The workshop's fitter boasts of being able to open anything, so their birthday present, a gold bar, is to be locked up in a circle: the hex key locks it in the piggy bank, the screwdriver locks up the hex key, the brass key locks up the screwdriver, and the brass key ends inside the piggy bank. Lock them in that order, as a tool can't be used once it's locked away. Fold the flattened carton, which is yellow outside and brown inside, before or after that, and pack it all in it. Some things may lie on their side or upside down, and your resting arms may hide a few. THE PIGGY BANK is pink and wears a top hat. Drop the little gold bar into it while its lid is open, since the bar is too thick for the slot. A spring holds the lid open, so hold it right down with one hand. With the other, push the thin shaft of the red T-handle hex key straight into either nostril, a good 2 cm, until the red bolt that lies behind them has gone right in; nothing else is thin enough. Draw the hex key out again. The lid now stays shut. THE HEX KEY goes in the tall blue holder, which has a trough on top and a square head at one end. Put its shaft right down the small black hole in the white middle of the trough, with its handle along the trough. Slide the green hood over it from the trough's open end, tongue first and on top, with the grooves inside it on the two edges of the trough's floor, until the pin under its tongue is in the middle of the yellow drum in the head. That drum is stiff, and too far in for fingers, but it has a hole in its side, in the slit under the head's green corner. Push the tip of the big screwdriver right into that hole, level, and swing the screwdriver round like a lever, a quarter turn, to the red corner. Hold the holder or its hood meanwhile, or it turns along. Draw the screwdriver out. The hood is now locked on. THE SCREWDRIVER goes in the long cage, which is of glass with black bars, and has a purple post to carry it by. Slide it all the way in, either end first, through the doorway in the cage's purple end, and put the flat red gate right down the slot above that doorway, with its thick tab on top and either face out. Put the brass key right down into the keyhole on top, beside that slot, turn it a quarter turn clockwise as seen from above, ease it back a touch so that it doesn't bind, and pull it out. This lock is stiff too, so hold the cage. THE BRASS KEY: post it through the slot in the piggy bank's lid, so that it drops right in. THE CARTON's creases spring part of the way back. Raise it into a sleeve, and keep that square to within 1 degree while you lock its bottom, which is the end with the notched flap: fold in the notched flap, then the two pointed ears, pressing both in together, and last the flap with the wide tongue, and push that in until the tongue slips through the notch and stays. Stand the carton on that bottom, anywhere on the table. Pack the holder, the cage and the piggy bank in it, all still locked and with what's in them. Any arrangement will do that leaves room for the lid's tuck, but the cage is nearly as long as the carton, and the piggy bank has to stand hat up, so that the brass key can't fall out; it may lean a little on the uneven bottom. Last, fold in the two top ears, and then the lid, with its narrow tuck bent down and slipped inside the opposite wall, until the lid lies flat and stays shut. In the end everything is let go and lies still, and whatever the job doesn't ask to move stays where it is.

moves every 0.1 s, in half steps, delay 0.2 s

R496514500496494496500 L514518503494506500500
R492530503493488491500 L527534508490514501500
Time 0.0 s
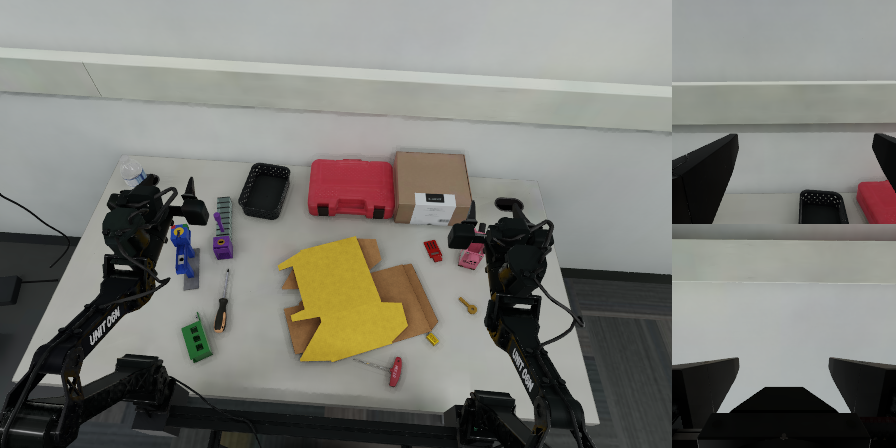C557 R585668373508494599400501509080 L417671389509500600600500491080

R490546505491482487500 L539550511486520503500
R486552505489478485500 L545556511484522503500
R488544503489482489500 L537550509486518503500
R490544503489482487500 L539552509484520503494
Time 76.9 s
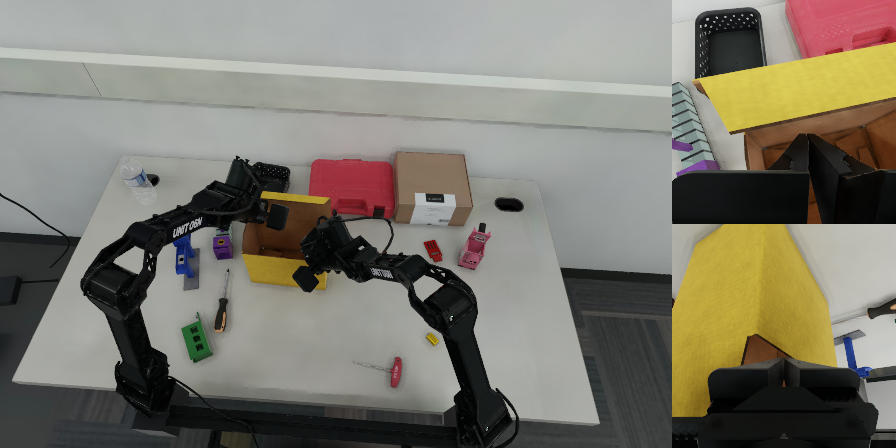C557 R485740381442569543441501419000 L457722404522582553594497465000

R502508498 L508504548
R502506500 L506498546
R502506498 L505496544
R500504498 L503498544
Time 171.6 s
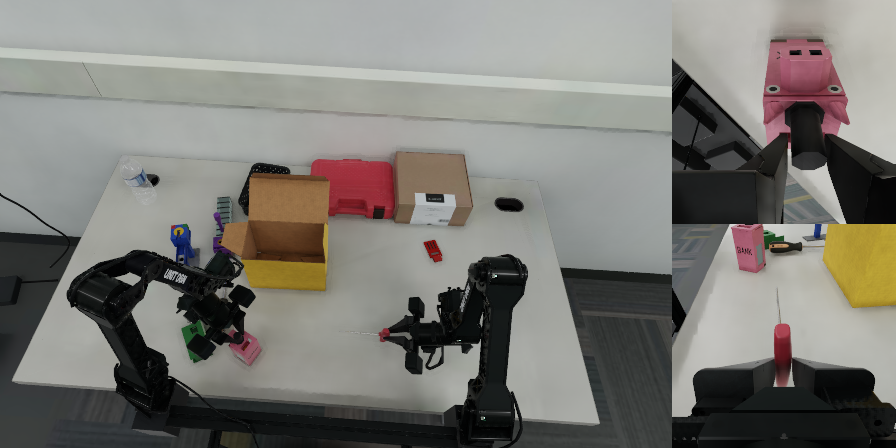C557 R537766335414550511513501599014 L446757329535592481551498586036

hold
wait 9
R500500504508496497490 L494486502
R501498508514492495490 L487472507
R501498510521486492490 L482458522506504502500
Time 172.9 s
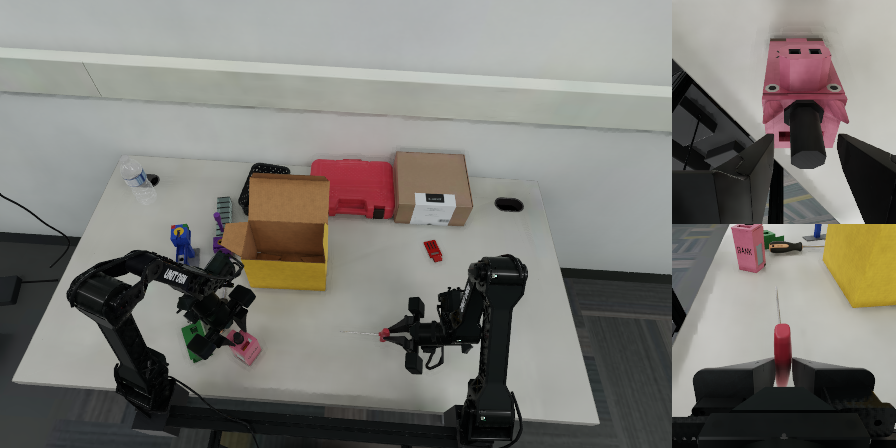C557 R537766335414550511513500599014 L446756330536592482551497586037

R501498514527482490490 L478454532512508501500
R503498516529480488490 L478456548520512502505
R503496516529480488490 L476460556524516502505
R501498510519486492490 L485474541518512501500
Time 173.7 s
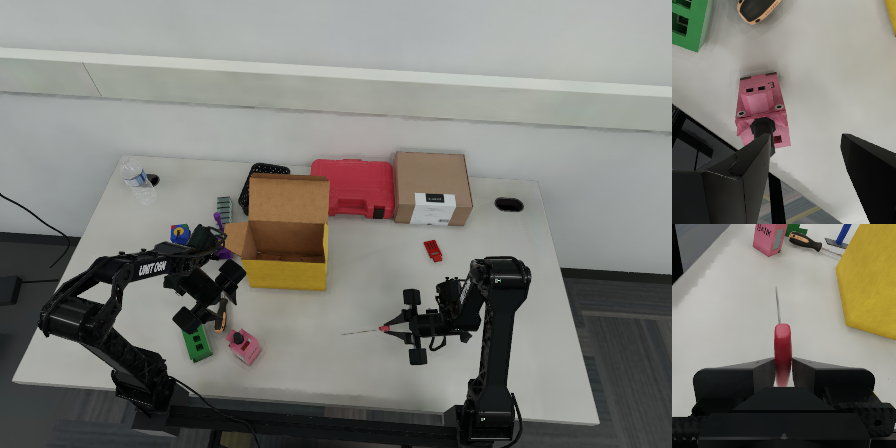C557 R538765340418556508488469594014 L438742345532595496563481575041

R501494512521484492490 L474466548523516508508
R501496508519484492490 L475470542521514506505
R501496508519484492490 L473470542521514508500
R501494508521482492490 L467466545521514510500
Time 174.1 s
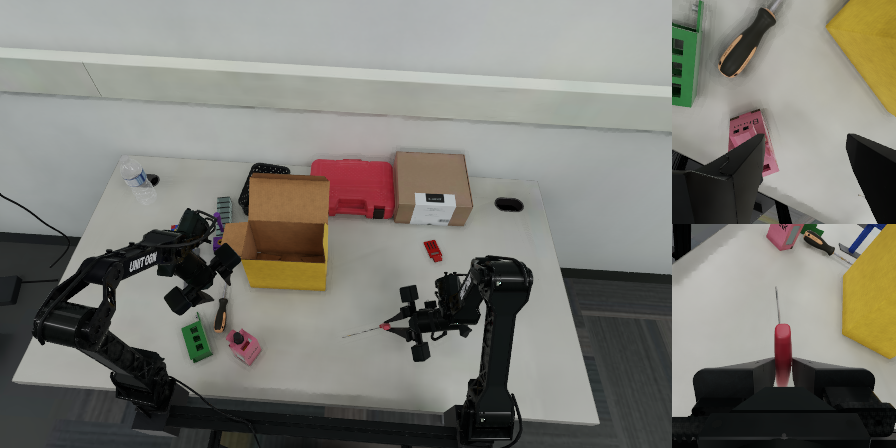C557 R538764342419559508477457587014 L433737354528596507572474564049

R503494508520484494490 L469470541519514509500
R503494510520484494490 L467484541519516511500
R503492510521480492490 L460494551523516514500
R503492510519484492490 L467498541517512513500
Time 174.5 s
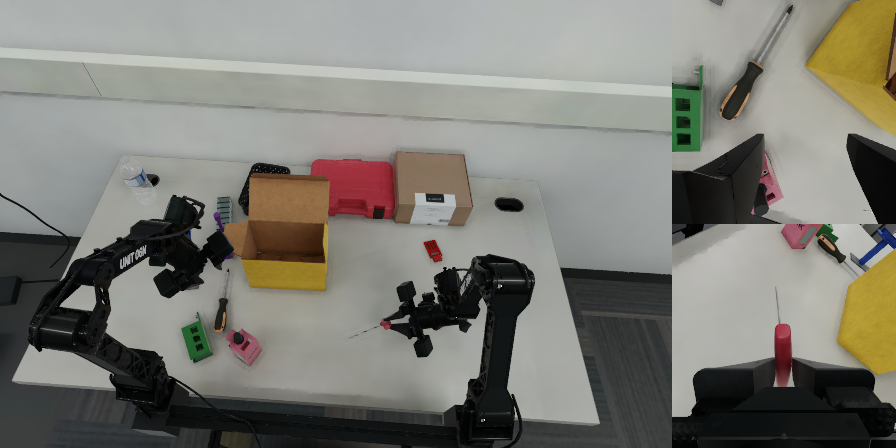C557 R538764343421561507466448578014 L428732362525596516579470554049

R503494508518486495490 L469512539515512513500
R500494506518484495490 L463526545517512515500
R500492506518482495490 L461528545517512515500
R503490508517484493490 L459532539515512517500
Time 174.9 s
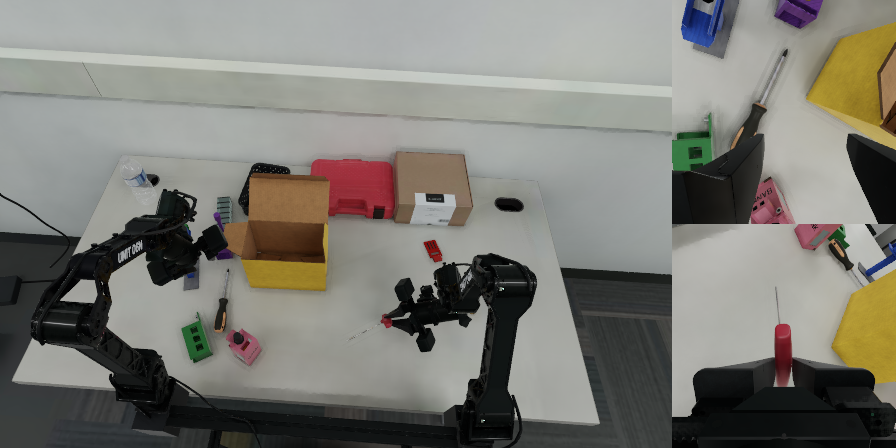C557 R539762345423563506455439565014 L420734372518595527586472542049

R503490508519482492490 L455536540516512519500
R503492508520482494490 L459534537516512519500
R502490506520482494490 L455532536514512519500
R502490506520482494490 L449534534514514521500
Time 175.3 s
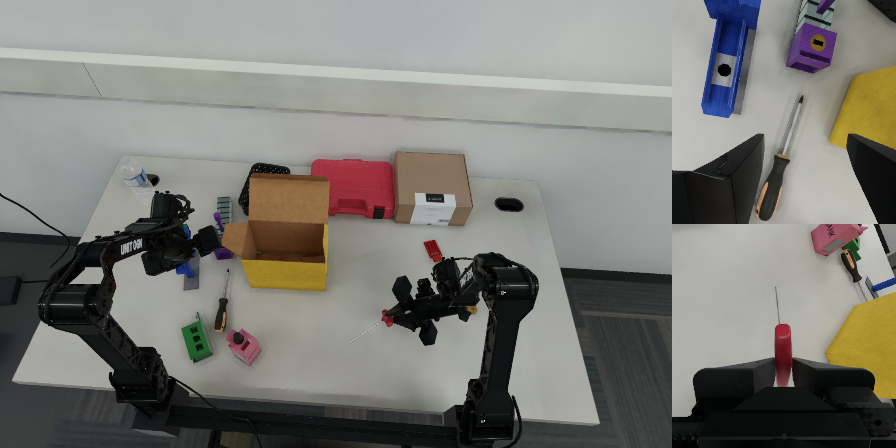C557 R539760346425566504444433549014 L411742381509592537593479530049

R500490506516482495490 L452530530512512519500
R500488506519478492490 L452532526512510521500
R502486506523474492490 L446536526512510525500
R502490504516484495490 L463522517507506517500
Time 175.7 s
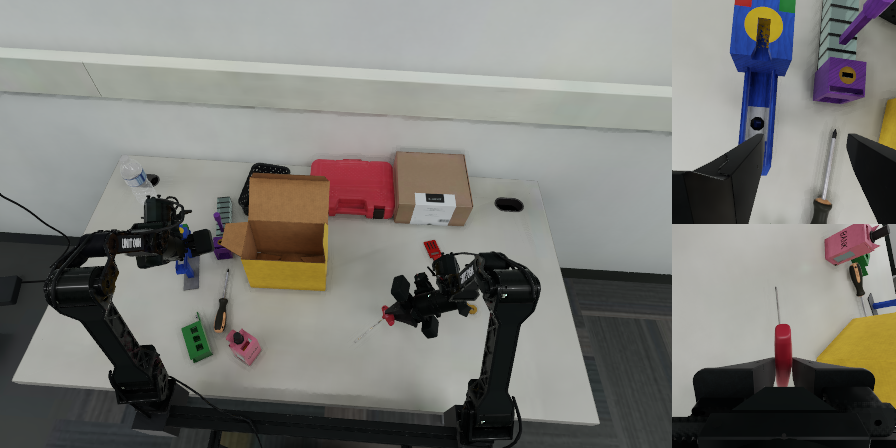C557 R540759347427568502437431535014 L403747386501590544597488522049

R502488504516484495490 L479512508505504510500
R502486506520478494490 L483512507505504508500
R505482508528470494490 L486510505502502506500
R504482504526470494490 L494502500
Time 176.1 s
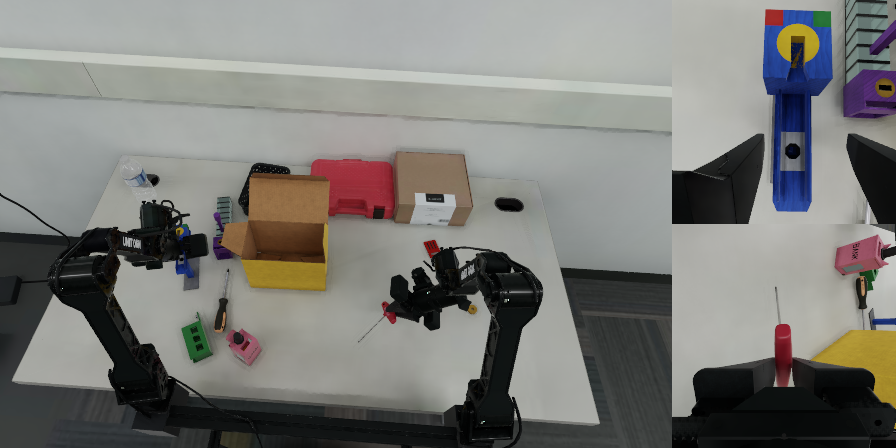C557 R540756349429570501431429515014 L396751389494587549598497517049

R502480504525470492490
R504480504523470492490
R504478504524468494490
R504478504524468494490
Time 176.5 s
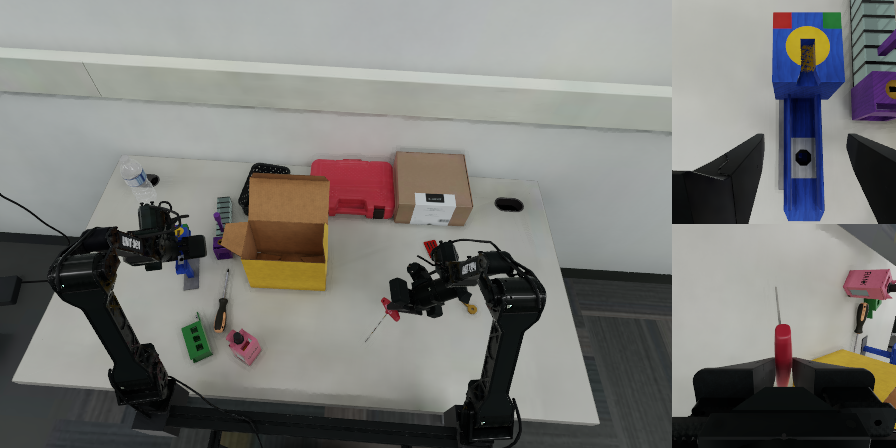C557 R541752349432573499428432488014 L395752389494587548599498517049

R504478502524470494490
R504478500524468494490
R504476500524468496490
R504474500524468496490
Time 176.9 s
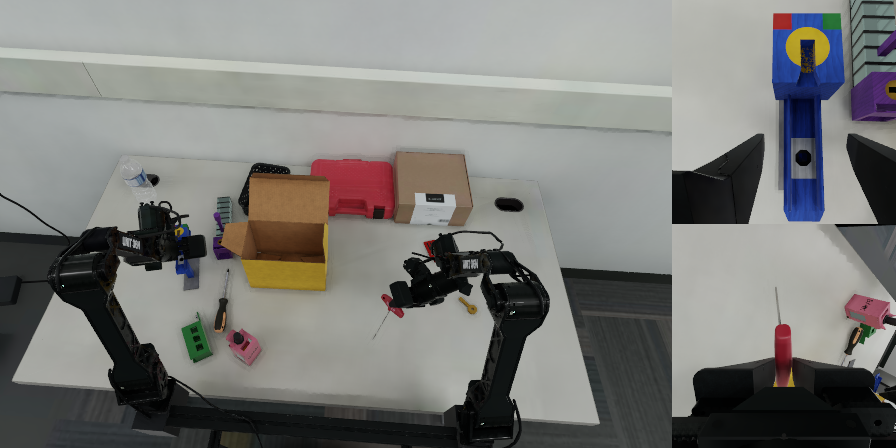C557 R542748350435576496431438462014 L395752389494587549599498517049

R504476498522468496490
R506476500522468496490
R506474496522468494490
R506474496522468494490
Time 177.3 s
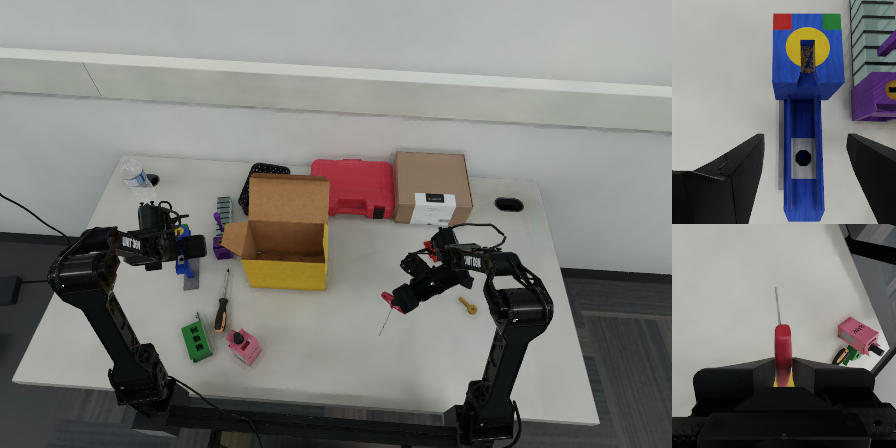C557 R542743350437577493442447438014 L395752389494587549599498517049

R504474496520466496490
R506474494518466497490
R506472494520466498490
R506472494520466498490
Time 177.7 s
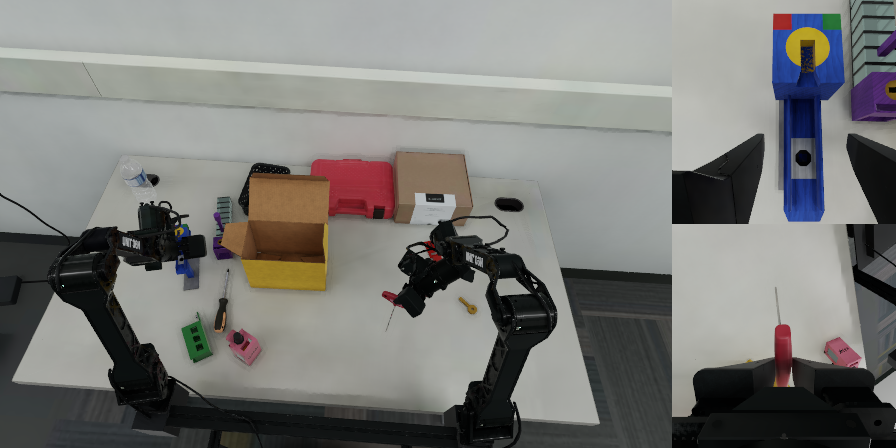C557 R543738349441580490458458420014 L395752389494587549599498517049

R505472492520464498490
R505472490518464497490
R505472490518466499490
R505470490518466499490
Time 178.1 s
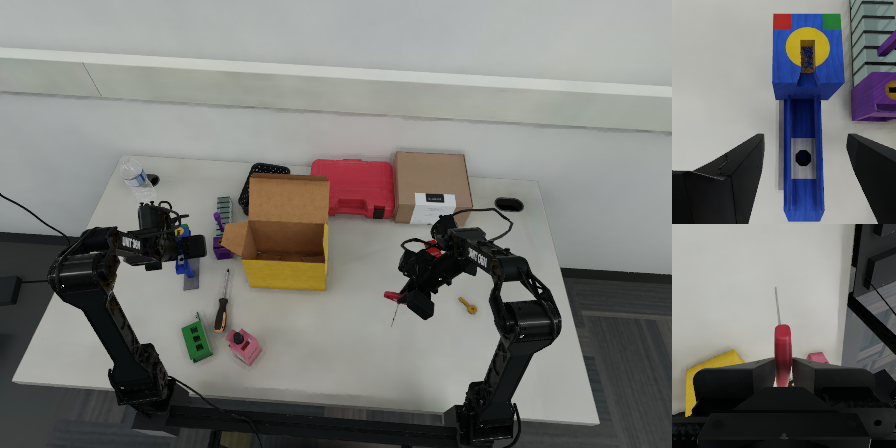C557 R544731347444582486482472406014 L395752389494587549599498517049

R507470489518464499490
R507470489518464499490
R507472487516466501490
R505474488514470501490
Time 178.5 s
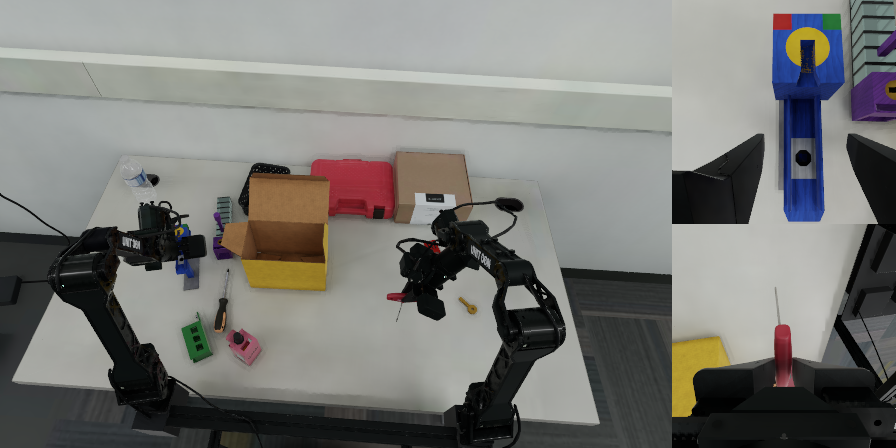C557 R545726346448584483503482402014 L395752389494587549599498517049

R505480492510478499490
R504484494508482499490
R504486494506484500490
R504488494506486500490
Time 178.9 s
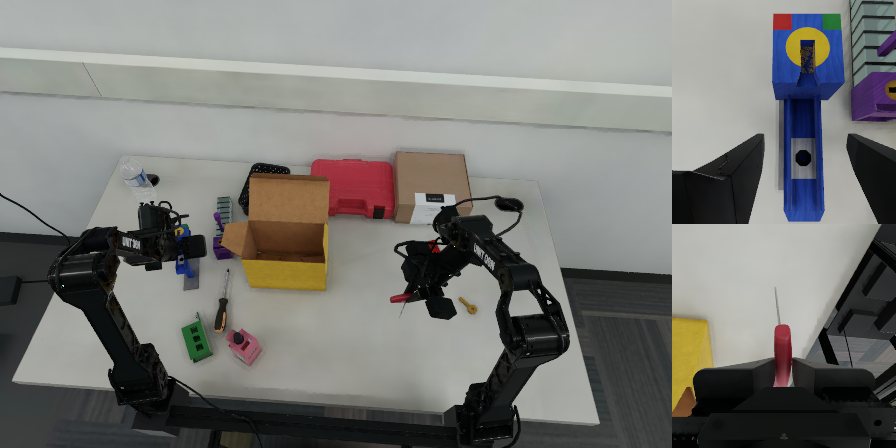C557 R545722344450585481519490402014 L395752389494587549599498517049

R504490496506488500490
R502492496504490500490
R502492496504490500490
R502490496506488500490
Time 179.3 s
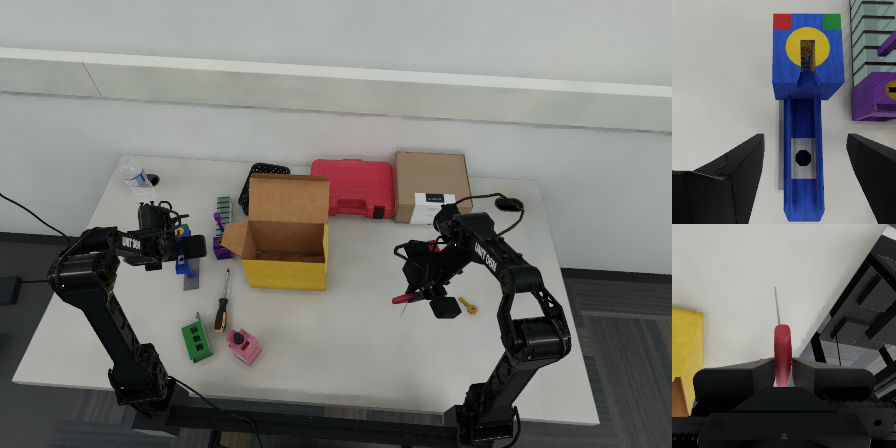C557 R546719343451585480528493404014 L395752389494587549599498517049

R502492496504492500490
R502496500
hold
hold
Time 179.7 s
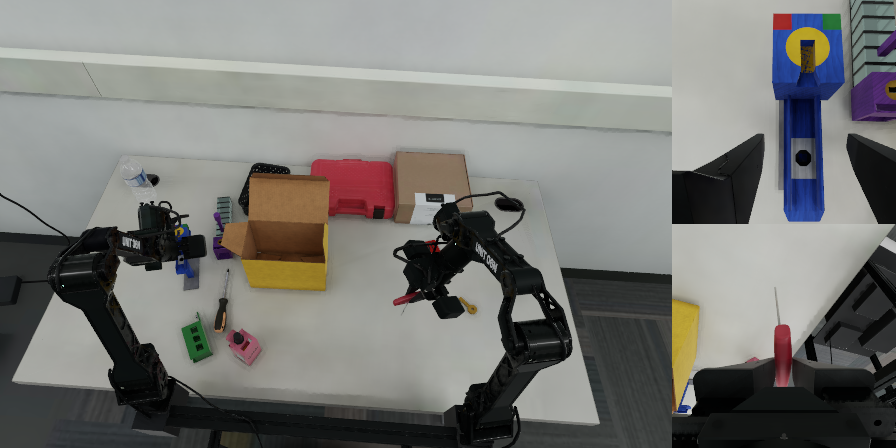C557 R546718342452586479534496406014 L395752389494587549599498517049

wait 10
L500510506
L501518514
L499524516
L499520514
L499518510
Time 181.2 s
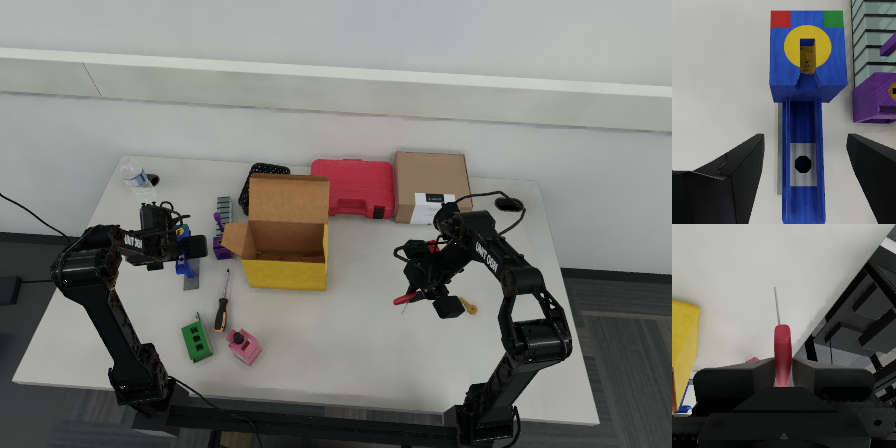C557 R546718342453586479533496406014 L395754391494587549599498516049

L499512508
L499510508
L499510508
L499510508
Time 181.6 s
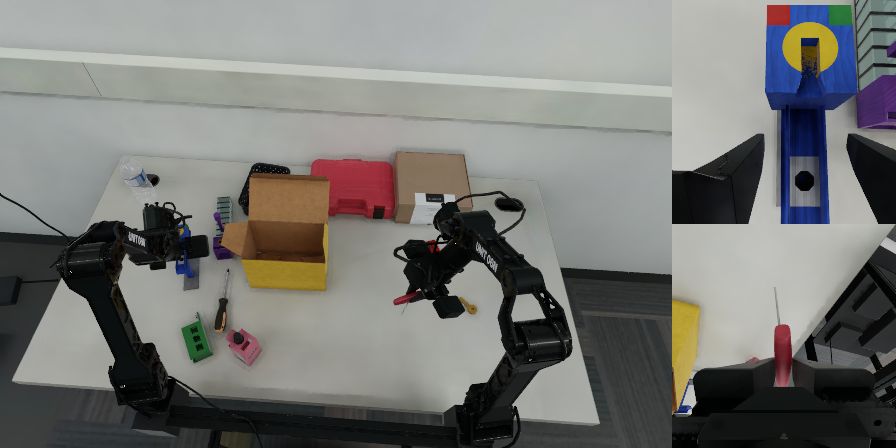C557 R546718342453586479533496406014 L395757393494587548599498516049

L498510506
L500506502
L500504502
L498504504
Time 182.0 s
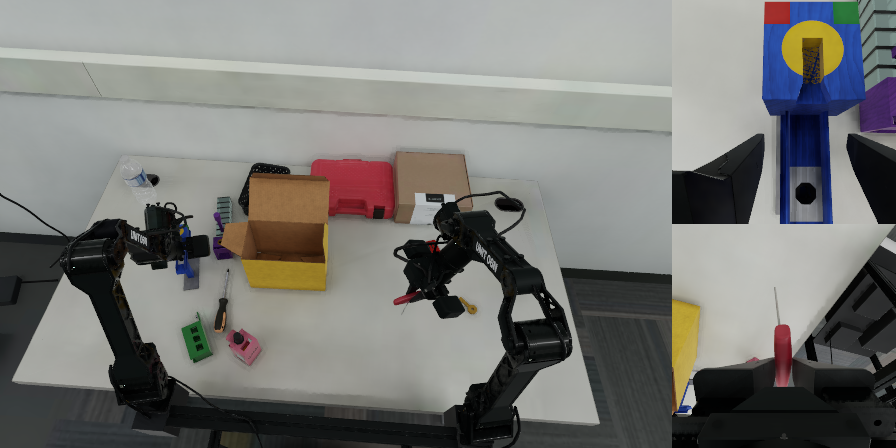C557 R546718342453586479533496406014 L395759394494587548599498516049

L498504502500502500460
L500502500500502500460
L500500500500500500463
L500500498500500500471
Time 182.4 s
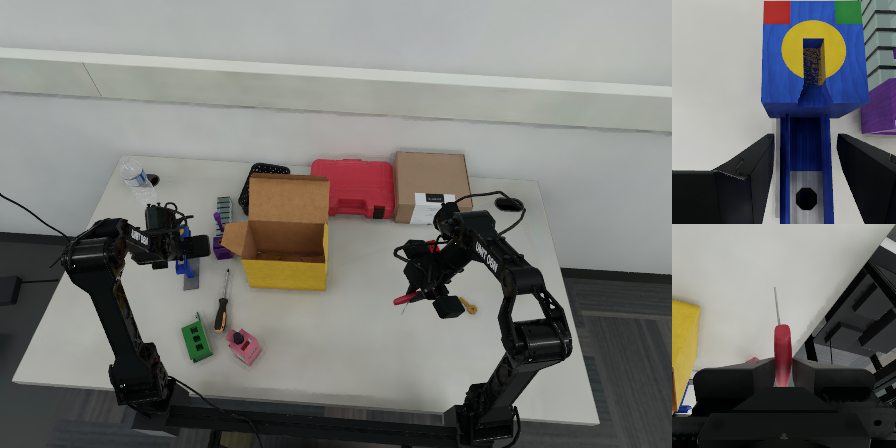C557 R546718342453586479533496406014 L395760394494587549599498516030

L500500500500500498471
L500500500500500500471
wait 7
L498482502
L496464502500502498490
L491434509500506496490
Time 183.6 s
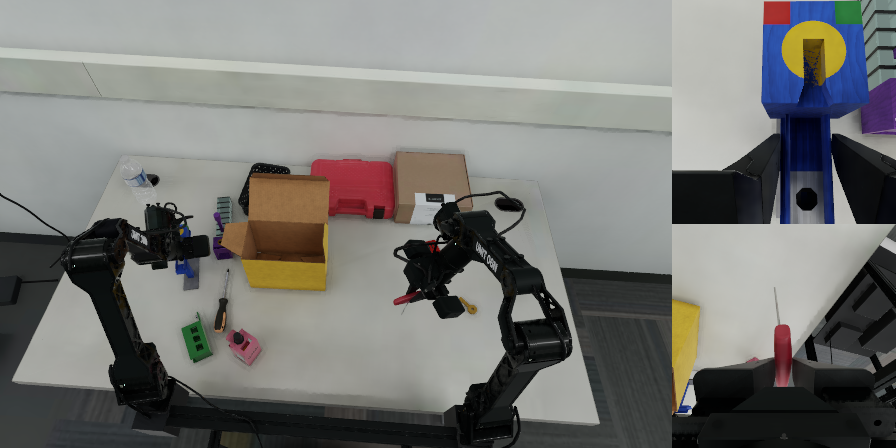C557 R546718342453586479533496406014 L395759394494587548599498516030

L485412517500510494490
L479396516501512492490
L477388512501514490490
L480384502503514490490
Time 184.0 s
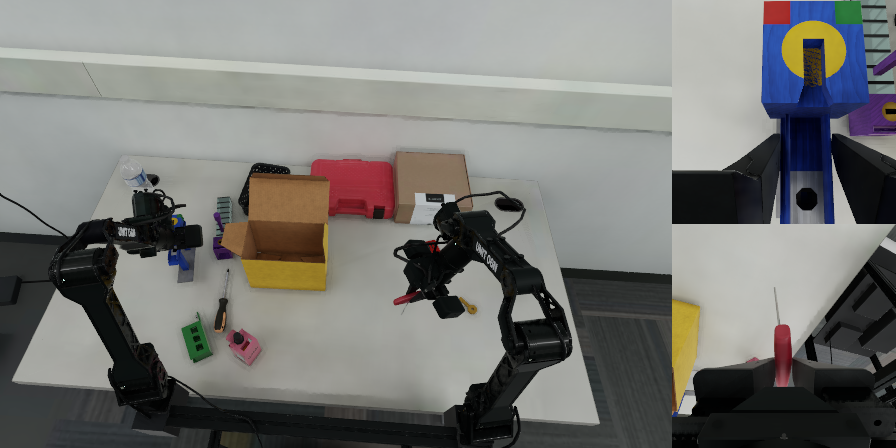C557 R546718342453586479533496406014 L393744396500588547599494511030

L479384494503514492490
L483386485503514492490
L486386479505514492490
L492388469505512492490
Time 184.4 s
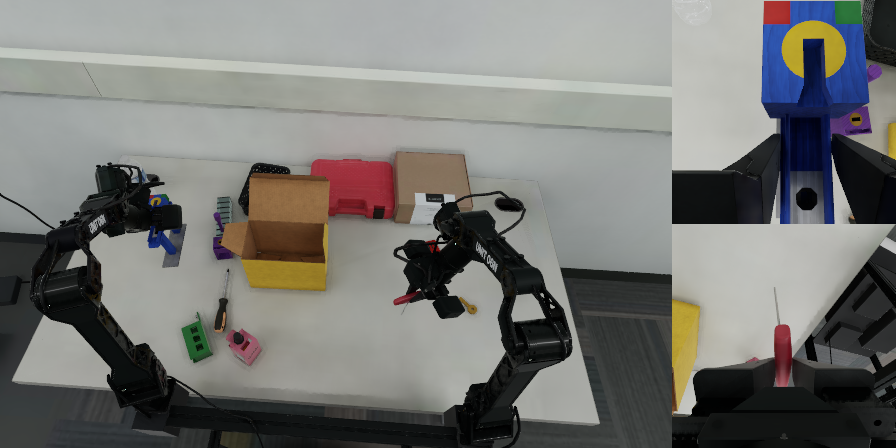C557 R546718342453586479533496406014 L388722396511587548599486501030

L497388462506512494490
L503394458508512493490
L509400455508512493490
L529424464506514496490
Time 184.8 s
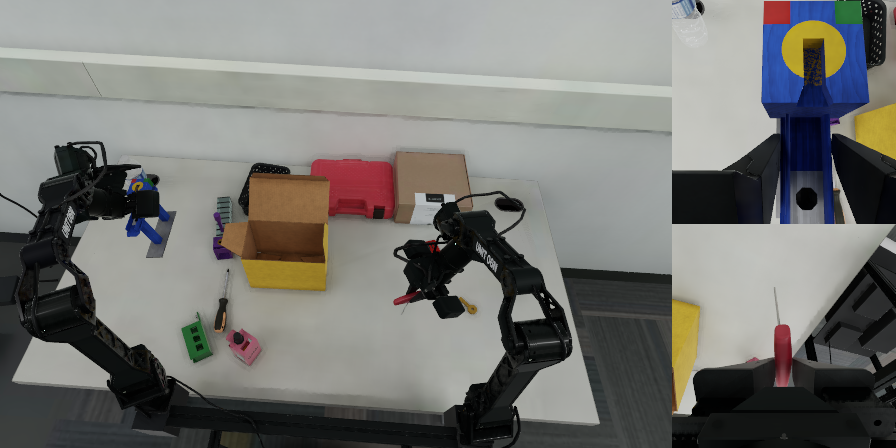C557 R546718342453586479533496406014 L387700389520584550598480493030

L550444474504516498490
L567478487500516500490
L572496494500516500490
L570506498500516500490
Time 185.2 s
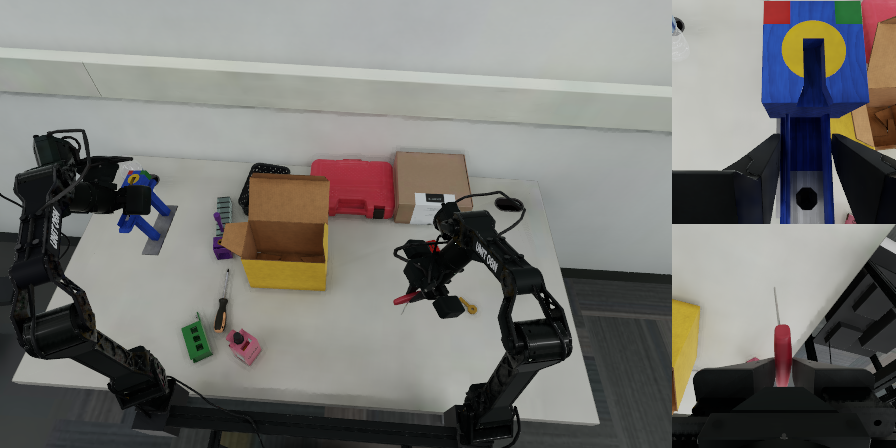C557 R546718342453586479533496406014 L398689384528583549596479481030

L568508497500516502490
L570510495500516502490
L574512492500516502490
L546508494500510502490
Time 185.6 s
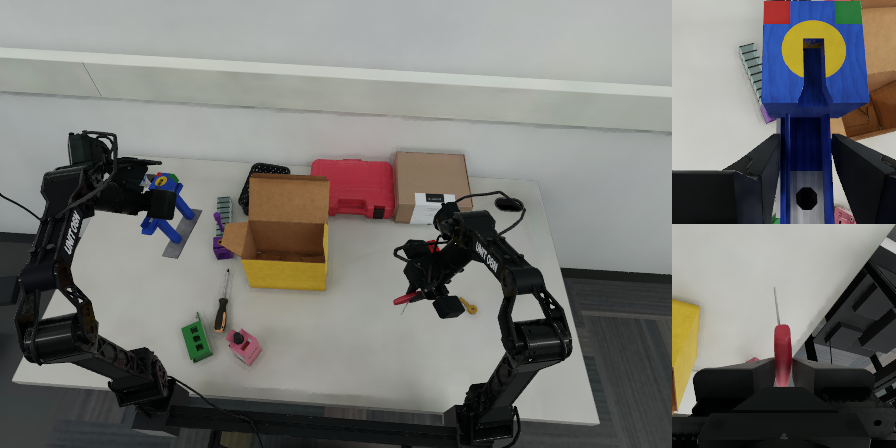C557 R546718342453586479533496406014 L410691383532583545594479472030

L544508493498510502490
L555508488500512502490
L573512484500518502490
L545506490500510502490
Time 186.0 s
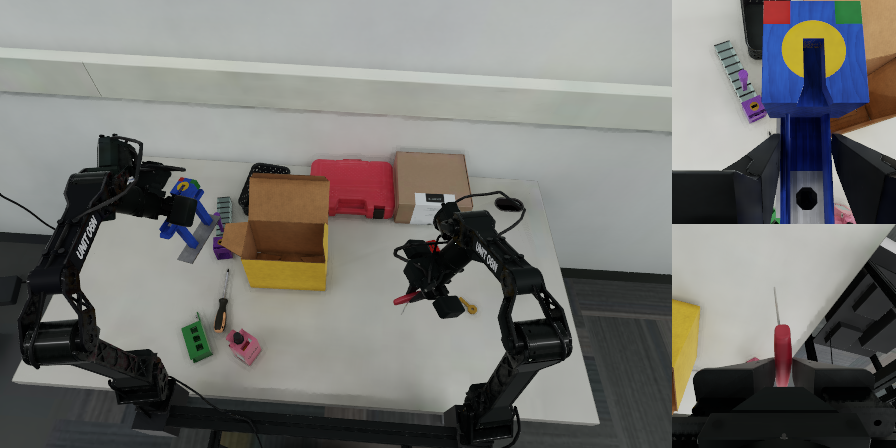C557 R546718342453586479533496406014 L421694381534584541591481464030

L543506487500510502490
L553512480500512502490
L570514472500516502490
L543506483500510502490
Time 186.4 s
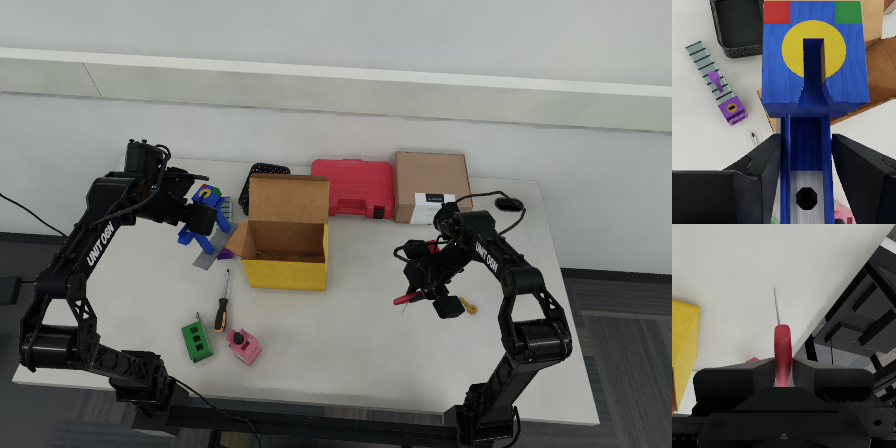C557 R546718342453586479533496406014 L432696378537585538588482455030

L541506483502510502490
L550510474502514502490
L565514465500518502490
L542506479500510500490
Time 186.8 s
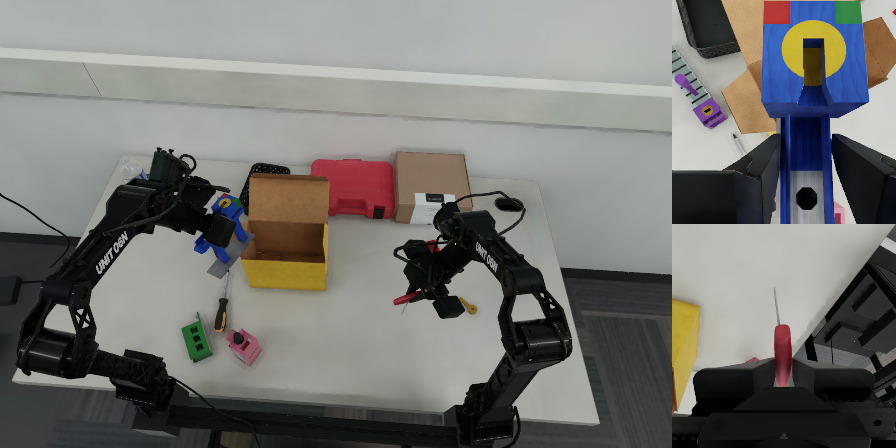C557 R546718342453586479533496406014 L444699372539586533583484446030

L538508475502510500490
L547510466502514502490
L559514457502516504490
L536508473502510502490
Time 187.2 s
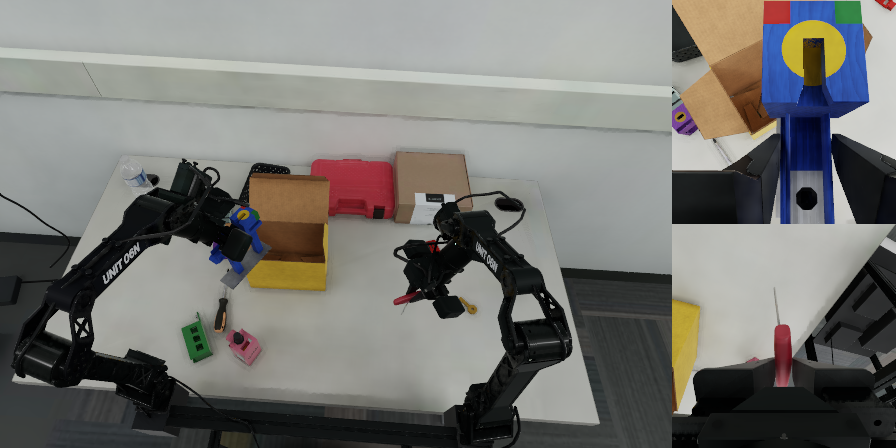C557 R546718342453586479533496406014 L453701365541586530577485439030

L534508471502510500490
L543510461502514500490
L554514450502518502490
L534508467500510502490
